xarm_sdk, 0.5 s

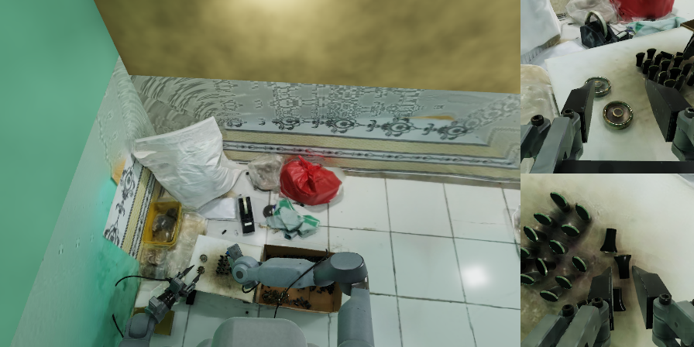R 408 121 133, 30 17 -94, 51 -86 0, 19. L 364 286 176, 79 -52 -32, -54 -84 0, 44. Camera 53 -2 1568, 49 3 -87, 5 -100 0
right.set_servo_cartesian([408.2, 120.7, 133.0, 179.9, -20.0, 30.6])
right.set_gripper_position(155)
left.set_servo_cartesian([364.3, 285.9, 176.4, 179.8, -71.3, -32.8])
left.set_gripper_position(365)

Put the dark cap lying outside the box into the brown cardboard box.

right.set_servo_cartesian([403.0, 116.5, 168.4, 179.9, -20.1, 30.5])
right.set_gripper_position(158)
left.set_servo_cartesian([364.3, 285.7, 176.5, 179.8, -71.3, -32.7])
left.set_gripper_position(378)
